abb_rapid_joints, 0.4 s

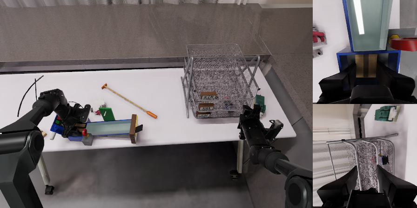R joints -16 87 -28 -9 -38 98, 394 -389 148, 93 -19 -33, -32 7 -95, 42. L joints 5 124 -89 -8 62 108, 411 322 27, -1 -10 -100, -99 14 0, 42. Camera 7 -2 773, 57 -4 -82, -4 -100 1
T_ROB_R: MoveAbsJ [-16.4,87.3,-28.4,-8.7,-37.6,97.7], vmax, fine, tool0;
T_ROB_R: g_MoveTo 42.2;
T_ROB_L: MoveAbsJ [4.7,124.1,-89.0,-8.0,61.7,107.6], vmax, fine, tool0;
T_ROB_L: g_MoveTo 41.8;

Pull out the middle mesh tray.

T_ROB_R: MoveAbsJ [-16.6,88.8,-26.9,-9.5,-35.4,97.3], vmax, fine, tool0;
T_ROB_R: g_MoveTo 43.0;
T_ROB_L: g_MoveTo 34.7;
